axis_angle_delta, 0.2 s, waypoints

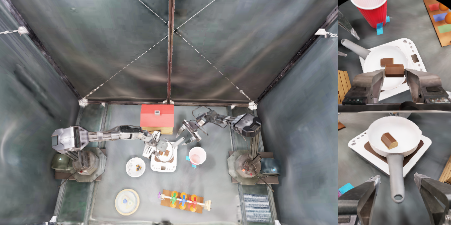R 145 -78 70, -55 72 -43, 80 60 0, 50. L 60 40 120, -20 -48 -85, -92 39 0, 35. Camera -226 7 1233, 43 -1 -90, 2 -100 2

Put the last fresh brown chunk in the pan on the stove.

right position: 0.0 0.0 0.0; rotation: -0.29 -0.96 0.01 0.1; gripper: 5.0
left position: 1.6 -0.7 -2.1; rotation: -0.16 0.14 0.98 3.1; gripper: 2.0
